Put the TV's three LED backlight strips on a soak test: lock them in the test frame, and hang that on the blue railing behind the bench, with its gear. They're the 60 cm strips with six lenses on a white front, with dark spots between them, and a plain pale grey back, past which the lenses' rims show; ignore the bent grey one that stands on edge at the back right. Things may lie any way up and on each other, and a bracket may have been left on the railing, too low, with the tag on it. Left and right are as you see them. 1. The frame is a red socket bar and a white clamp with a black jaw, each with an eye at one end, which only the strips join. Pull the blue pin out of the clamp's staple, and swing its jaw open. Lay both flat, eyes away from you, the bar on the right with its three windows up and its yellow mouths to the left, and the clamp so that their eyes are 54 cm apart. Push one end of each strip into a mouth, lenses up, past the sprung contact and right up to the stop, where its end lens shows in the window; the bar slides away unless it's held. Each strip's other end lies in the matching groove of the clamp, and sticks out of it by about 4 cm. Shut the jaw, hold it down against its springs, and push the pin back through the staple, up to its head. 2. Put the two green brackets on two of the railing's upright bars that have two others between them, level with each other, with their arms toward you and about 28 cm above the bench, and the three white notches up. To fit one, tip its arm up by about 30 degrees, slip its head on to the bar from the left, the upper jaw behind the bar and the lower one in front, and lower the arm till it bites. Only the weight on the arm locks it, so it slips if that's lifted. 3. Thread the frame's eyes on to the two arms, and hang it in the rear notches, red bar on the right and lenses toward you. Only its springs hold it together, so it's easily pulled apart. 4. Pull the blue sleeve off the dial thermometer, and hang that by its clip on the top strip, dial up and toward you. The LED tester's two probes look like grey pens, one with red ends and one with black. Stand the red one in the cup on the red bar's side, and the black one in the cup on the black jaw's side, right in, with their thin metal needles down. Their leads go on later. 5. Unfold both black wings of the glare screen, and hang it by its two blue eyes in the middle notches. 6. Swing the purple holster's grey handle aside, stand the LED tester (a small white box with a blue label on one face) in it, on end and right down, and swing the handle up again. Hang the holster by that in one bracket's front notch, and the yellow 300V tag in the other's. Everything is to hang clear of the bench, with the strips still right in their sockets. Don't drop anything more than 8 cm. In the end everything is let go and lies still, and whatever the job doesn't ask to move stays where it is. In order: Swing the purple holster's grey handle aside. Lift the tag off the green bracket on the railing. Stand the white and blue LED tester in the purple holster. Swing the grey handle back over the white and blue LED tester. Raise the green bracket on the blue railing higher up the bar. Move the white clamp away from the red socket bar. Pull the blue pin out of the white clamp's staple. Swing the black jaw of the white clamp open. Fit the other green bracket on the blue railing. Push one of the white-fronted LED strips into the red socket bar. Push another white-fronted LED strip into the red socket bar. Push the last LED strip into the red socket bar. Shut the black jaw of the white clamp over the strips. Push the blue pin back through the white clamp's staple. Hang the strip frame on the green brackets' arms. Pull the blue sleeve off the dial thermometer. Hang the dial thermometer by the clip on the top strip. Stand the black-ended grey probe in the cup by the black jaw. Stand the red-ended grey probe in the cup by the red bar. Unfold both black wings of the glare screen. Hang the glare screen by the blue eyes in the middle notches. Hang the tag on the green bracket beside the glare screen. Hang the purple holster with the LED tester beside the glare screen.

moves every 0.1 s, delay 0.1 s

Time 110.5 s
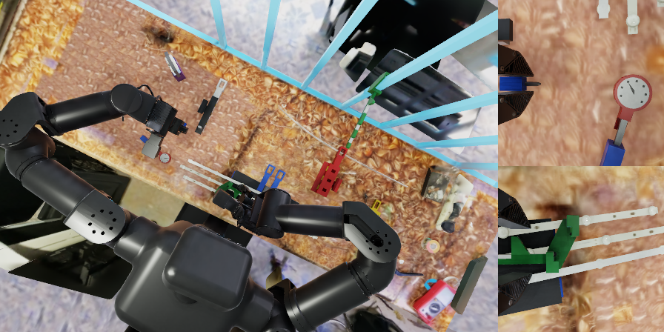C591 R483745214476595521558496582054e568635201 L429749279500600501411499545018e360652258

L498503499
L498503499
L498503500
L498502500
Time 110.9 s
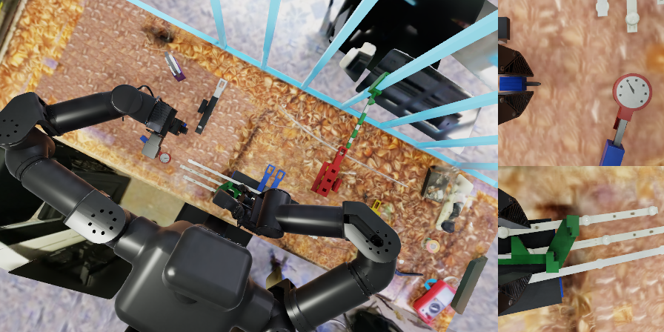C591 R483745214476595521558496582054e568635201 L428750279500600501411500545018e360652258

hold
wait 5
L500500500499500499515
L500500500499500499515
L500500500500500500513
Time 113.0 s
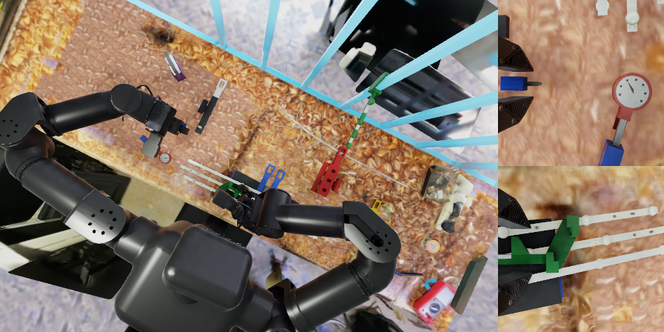C591 R483745214476595521558496582054e568635201 L428748278500600500410500543031e358651256

L503470499508489496500
L504485498510485494500
L503494493509484493509
L502496492508484493509
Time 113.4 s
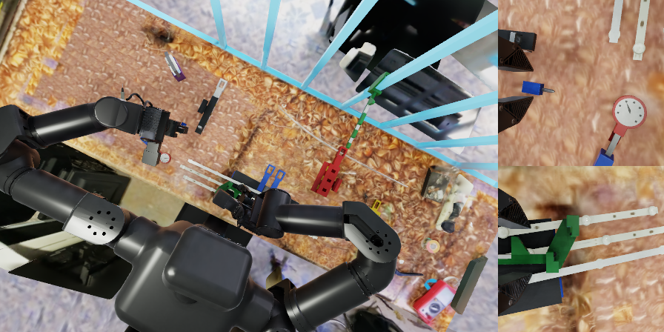C591 R483745214476595521558496582054e568635201 L431739278507599514403504525033e352647247

L501498491508485493513
L502499491508485492508
L502500490507485491505
L502501490506485491500
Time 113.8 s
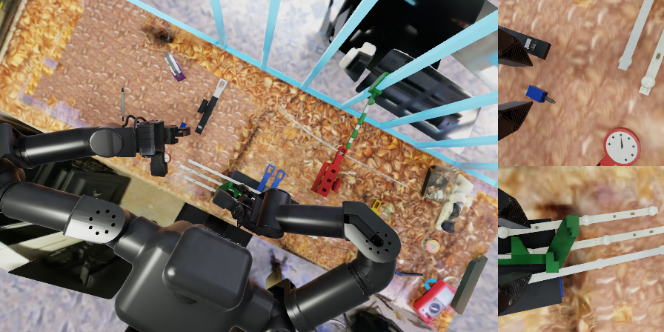C591 R483745214476595521558496582054e568635201 L432738277514595527401512507044e347643239

L502502489505485490500e496489488
L503502489505486490500e498491493
L501504487504486490500
L503505487504486489500
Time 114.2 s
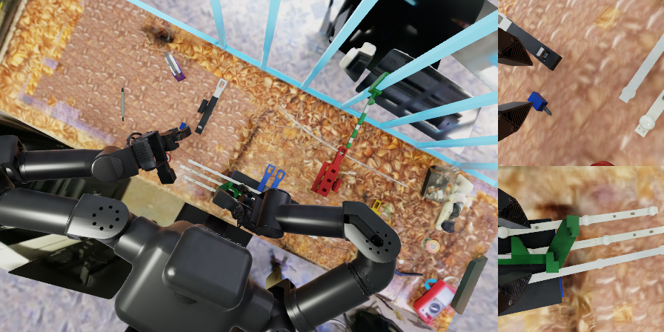C591 R483745214476595521558496582054e568635201 L434736277521589541405528488045e346641234

L503505488504486489500
L505506486503488488500
L505507486503488487500
L505507487503488487500
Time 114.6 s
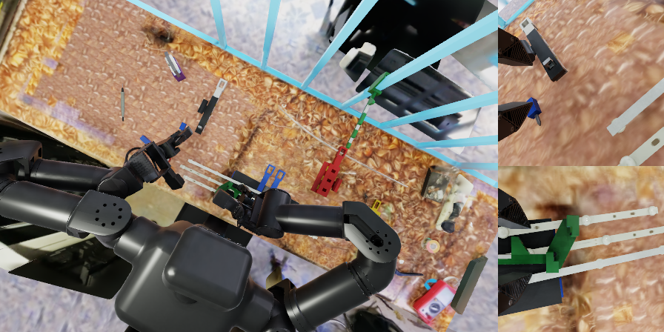C591 R483745214476595521558496582054e568635201 L436736276527579555416547473045e347646238

L506509487502489487500
L506509488502490486500
L507509489502491485500
L507509489502491485500
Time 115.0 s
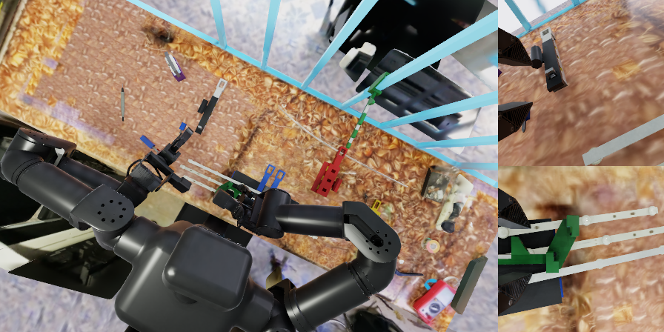C591 R483745214476595521558496582054e568635201 L438737274533567566436567463045e354661248

L507509490502491485500
L504510489502491486500
L498509491501492491500e491523470
L496509492501492490500e491519471
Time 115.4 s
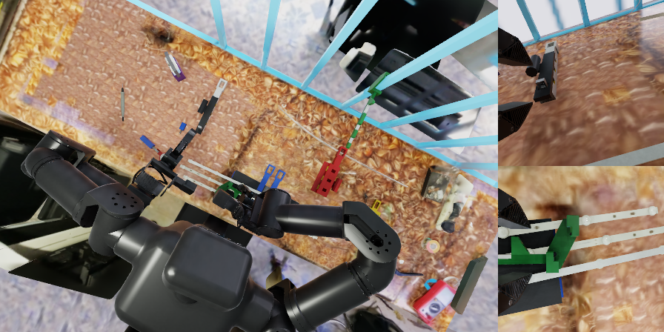C591 R483745214476595521558496582054e568635201 L442737273538559572450578462045e357671247

L496510493500492490500
L499508492499494491500
L501503497501496493500
L502501499501497496500e496505486
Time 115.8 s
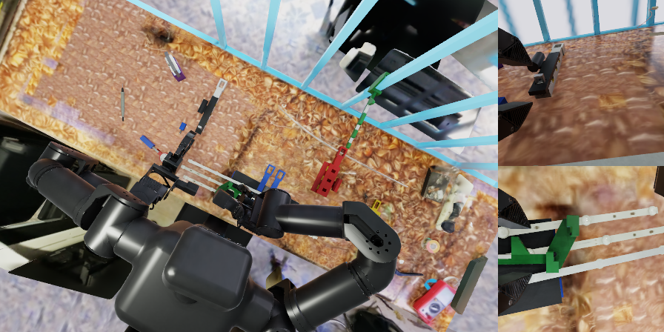C591 R483745214476595521558496582054e568635201 L442740272539552576465585460045e355676239

L502502500500498497500e495504486
L499505498499498497500
L499503500
L501502501500499498500
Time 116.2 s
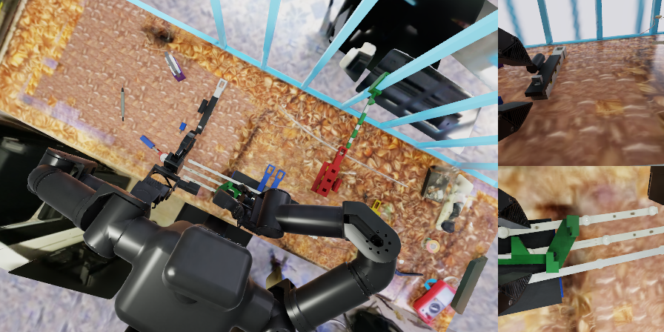C591 R483745214476595521558496582054e568635201 L443740272539549578471587459045e353677235

L501501501501499497500e496501489
L500501501e495501486
L498504499500499499500
L499504499500499498500
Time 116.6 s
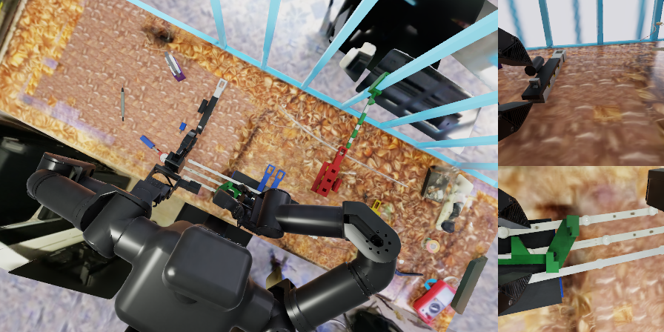C591 R483745214476595521558496582054e568635201 L444741273540547579474588460045e352678232

L500502501501499498500
L500502501500498498500
L501502501e497503487
L502501501501499498500e497503485
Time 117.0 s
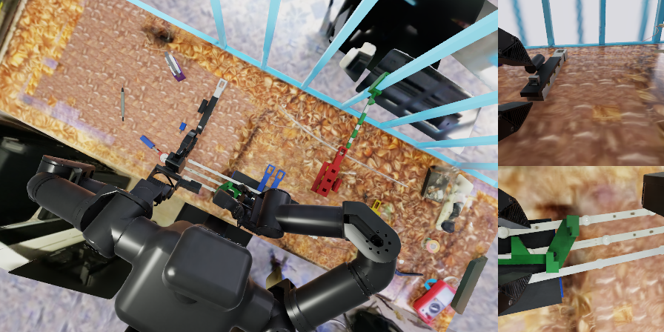C591 R483745214476595521558496582054e568635201 L445741274540546579478589460045e352679230

L498504499500499498500
L499503499
hold
Le499502494
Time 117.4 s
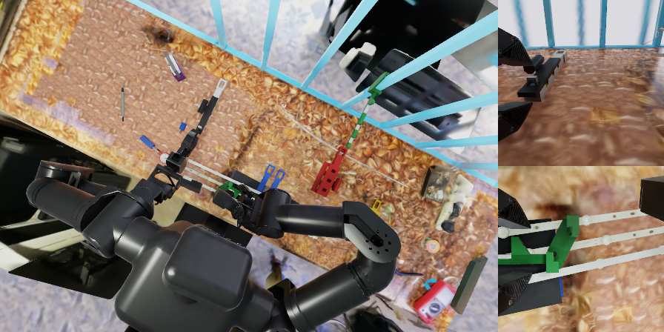C591 R483745214476595521558496582054e568635201 L445742274540544580480590460045e351679226

Le499502494
L498502499
L499501499
hold
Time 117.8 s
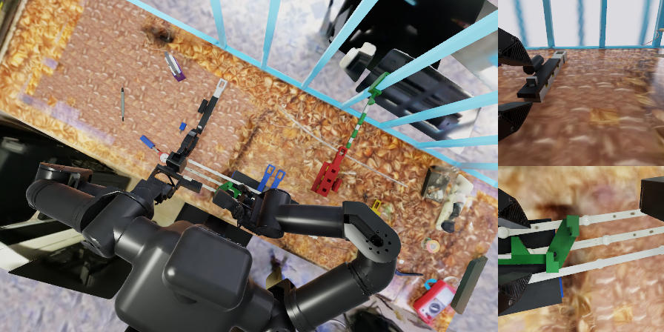C591 R483745214476595521558496582054e568635201 L445742274540544580480590460045e351679225

hold
L501504504
L504507509
L505506513
L504502509e501506493
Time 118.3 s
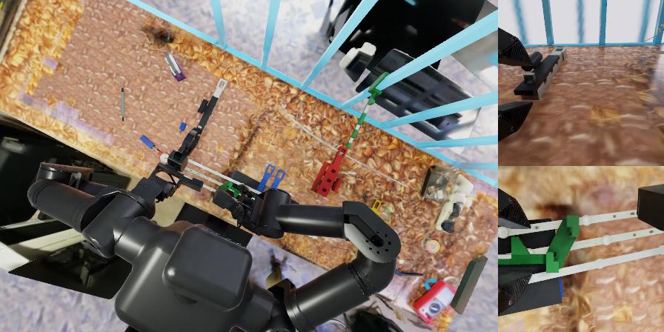C591 R483745214476595521558496582054e568635201 L446744276540545580480589460045e351680225

L504500509e501506492
L503503510
L503492510
L503480507
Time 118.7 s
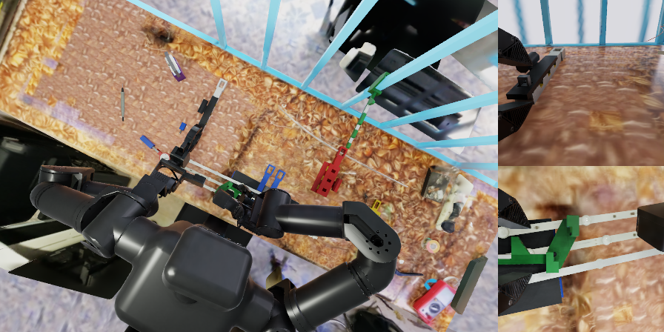C591 R483745214476595521558496582054e568635201 L448744279540545580480589460045e352681225

L505470508496500502492
L506466510491500504492
L510461516489500505484e506496523
L511463519486500506488e510501522
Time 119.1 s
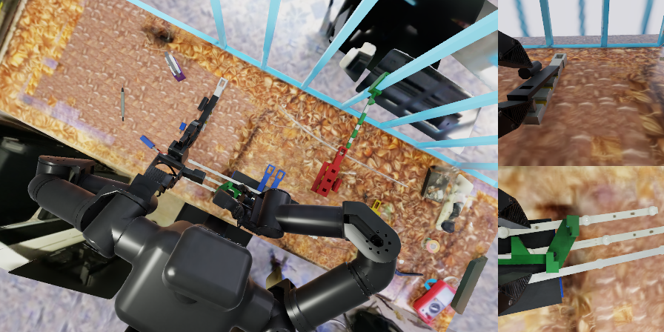C591 R483745214476595521558496582054e568635201 L449733283537557573474582449036e354679233

L510466521484500507492
L512463523484500507500
L513462527486500507493e524513529
L514465530487500507493e529517528
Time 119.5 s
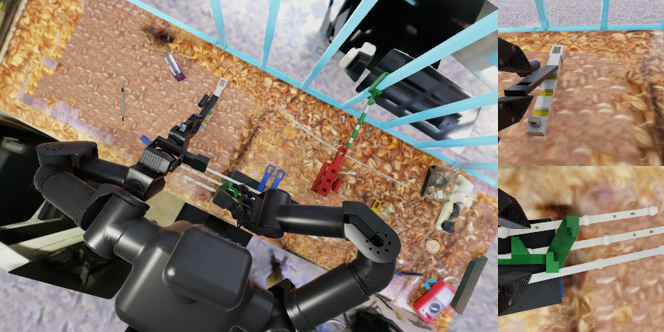C591 R483745214476595521558496582054e568635201 L451727286529577557465564432028e359680242

L513469531486498507495
L514470532488498506500
L514475528491499503500
L512481524494499502500e516472536
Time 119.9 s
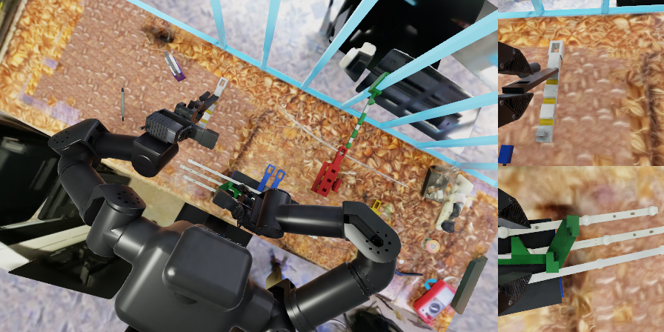C591 R483745214476595521558496582054e568635201 L455719294518591537459541419022e370684254

L507486519494500504500
L505485519495500504500
L506487518495499503500
L506490518494499503500
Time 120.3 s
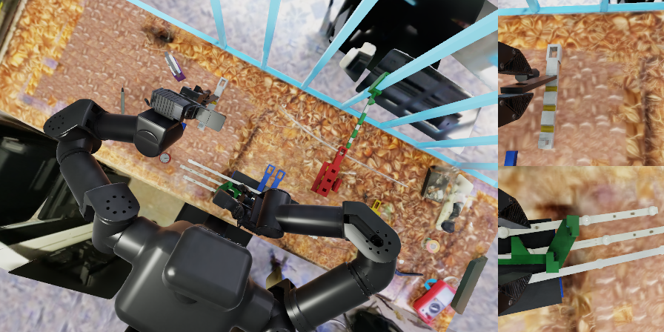C591 R483745214476595521558496582054e568635201 L458716299513596525457529415022e376675265

L507491518494499504500
L508491517494500504500e515478517
L506491512497500502500
L505491514498500501500
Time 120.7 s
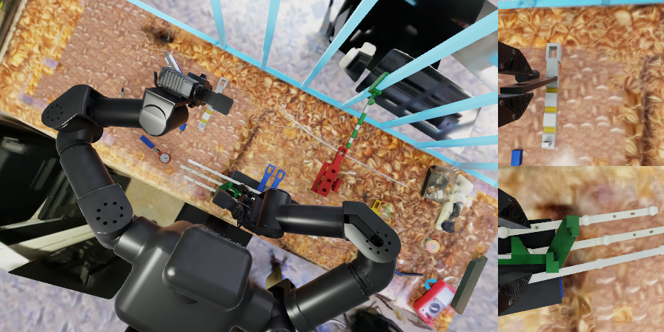C591 R483745214476595521558496582054e568635201 L461713305508598515456517412022e382667272

L506497512495500502500
L507497515494499503500e514487511
L507496515495500503500
L507494517496500502500
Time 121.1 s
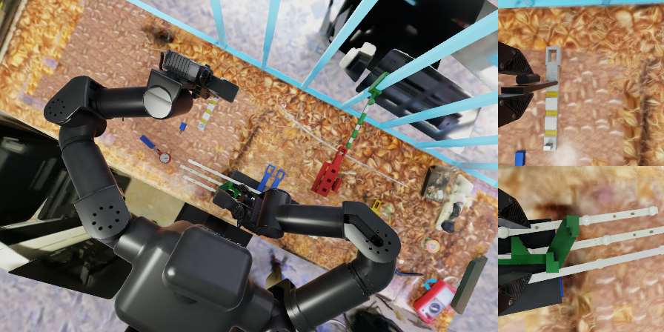C591 R483745214476595521558496582054e568635201 L463713310504600507455508411022e387664275

L505497510497500501500
L505499511499499501512
L506501512498500501512e509486506
L507501513498500501509e510484507
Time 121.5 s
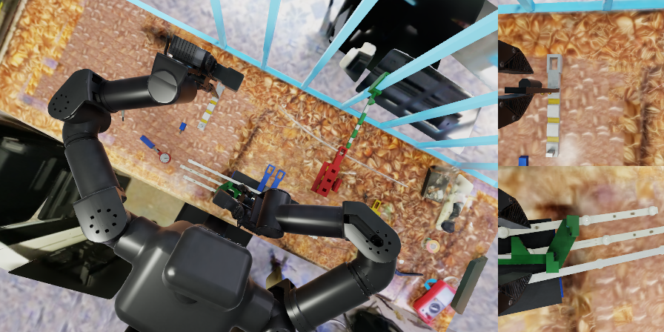C591 R483745214476595521558496582055e568635201 L465714313502600502455502411031e391661278

L505497516
L506499513500500501500
L505502510498500501500
L505501509e508488504
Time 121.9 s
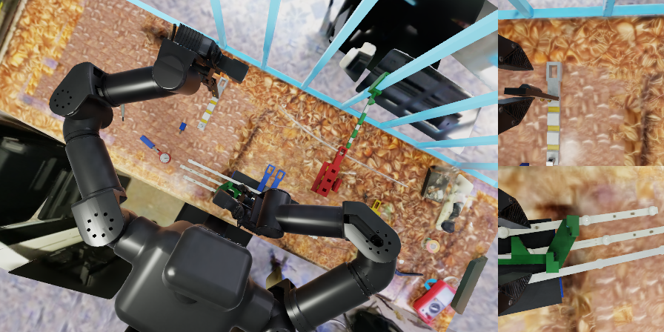C591 R483745214476595521558496582055e568635201 L467713319501600501455501411033e394657280

L504501508e507485504
L502497508500500501500
L505486513500500501506
L509477518500500500506
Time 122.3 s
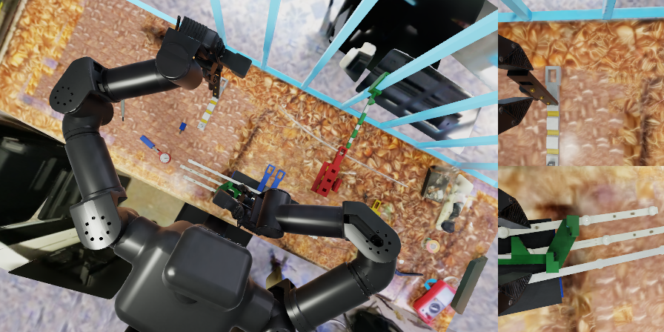C591 R483745214476595521558496582055e568635201 L468713321500600499455499411034e397654281

L507482514501500499505e509484504
L503492506e503488502
L499498503
L499499502
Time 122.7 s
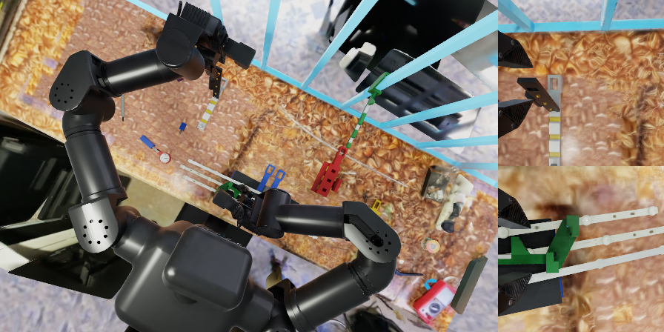C591 R483745214476595521558496582055e568635201 L471708325500600499455500411039e400650282

hold
hold
R500500500500500500460
R500500500500500500460
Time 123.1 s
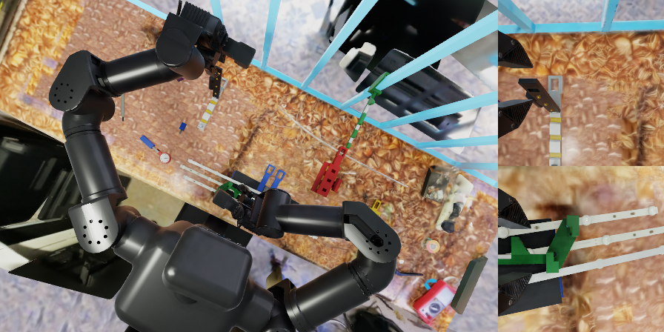C591 R483745214476595521558496582046e568635201 L470708325500600500455500411039e400650282

R500500500500500500460
R500500500500500500468
R500500500500500500468
R500500500500500500468
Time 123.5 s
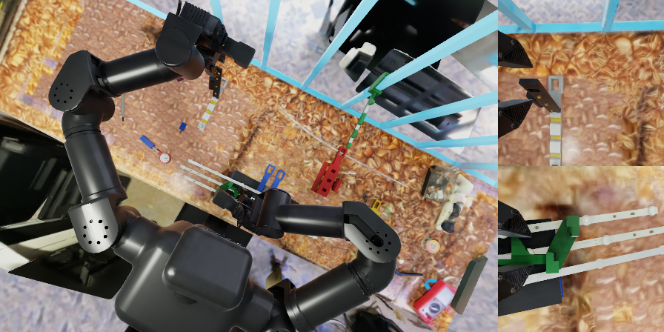C591 R483745214476595521558496582034e568633200 L470708325500600500455500411039e399650282

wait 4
R503478509 L500487492501495496500
R506456517 L499475485502491492500
R507460524503500500490 L500478489502493493500
R506477519503501500490 L500490494501496495500
R505487512501502500490 L501497496500497497500e492489498
